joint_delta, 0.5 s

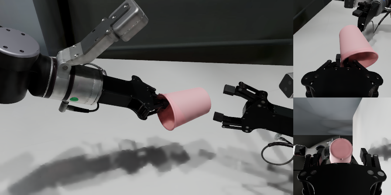R joints 21 48 -34 -78 122 52 26, 471 -144 172, 39 92 0, 0 0 -100, 66. L joints -68 43 85 -92 -61 17 -26, 478 -27 172, 24 -85 -47, -96 -27 0, 7. Camera 174 29 483, 71 -6 -70, -4 -100 5

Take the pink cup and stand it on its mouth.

R529471468502517488477500 L500500500500500500500493
